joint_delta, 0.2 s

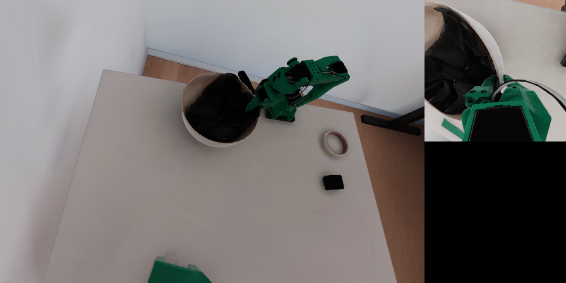R joints 69 -48 48 70 -4, 56 -148 88, 12 -33 -94, -23 91 -35, 11. Camera 354 -361 549, -37 22 -90, -3 97 25

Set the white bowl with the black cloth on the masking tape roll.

R393481497521498489
